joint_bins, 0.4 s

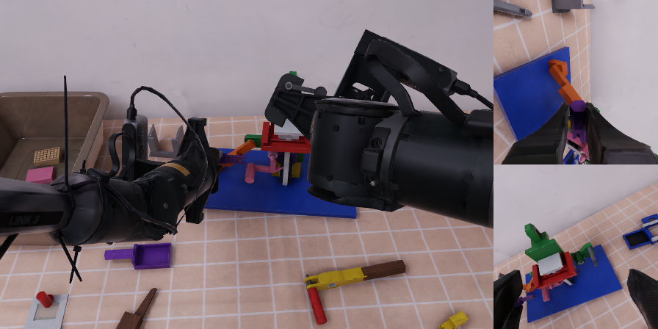R joints 52 97 -74 -59 56 109, 381 -80 222, 79 -13 -60, -36 -89 -28, 100. L joints -30 109 -54 -32 -22 -73, 444 80 96, 81 -26 -52, 52 -8 85, 16. Camera 14 18 543, 68 2 -73, -1 -100 -3

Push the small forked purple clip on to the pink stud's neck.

128 128 128 128 128 128 255 118 135 120 112 126 140 0
